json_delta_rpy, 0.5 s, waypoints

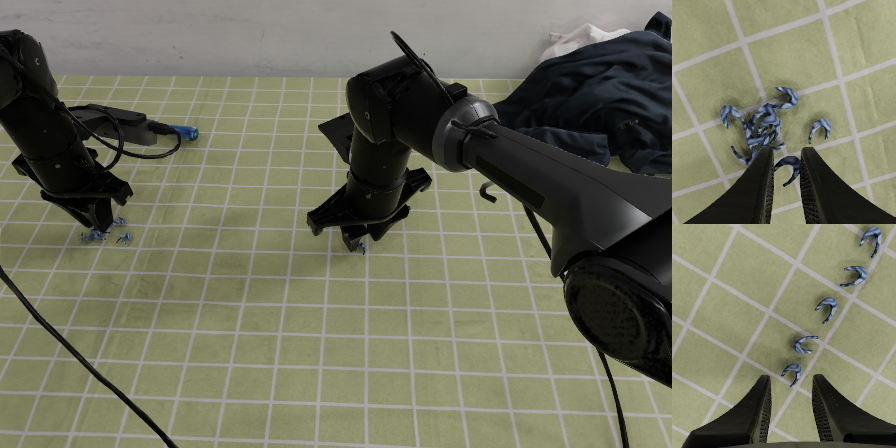R 454 -10 31, 18 10 -98, 48 -88 0, 26. L 477 308 39, 8 -4 -100, -38 -93 1, 13. Camera 11 18 525, 68 0 -73, 0 -100 -1

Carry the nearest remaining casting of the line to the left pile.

{"right": {"position": {"x": 3.8, "y": 1.7, "z": -19.9}, "rotation": {"roll": -0.5, "pitch": 0.9, "yaw": 0.0}, "grip": 0.27}, "left": {"position": {"x": -1.6, "y": -0.8, "z": -9.2}, "rotation": {"roll": 0.0, "pitch": 0.0, "yaw": -0.1}, "grip": 0.00}}
